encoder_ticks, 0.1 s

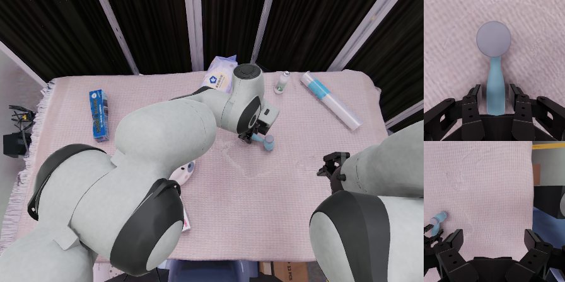R joints 1 -41 0 -153 0 113 45, 336 -241 304, 2 0 -100, -100 -3 -2, 85. L joints -19 47 -12 -91 -6 136 51, 591 -120 22, -11 -19 -98, -88 48 0, 40. Camera 236 -7 820, 37 4 -93, 9 -100 -1
2061,1586,2050,308,2046,3336,2560,85,1828,2579,1916,1018,1982,3595,2623,40

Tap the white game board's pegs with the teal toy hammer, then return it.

2061,1586,2050,308,2046,3336,2560,85,1830,2563,1915,1014,1981,3583,2622,56
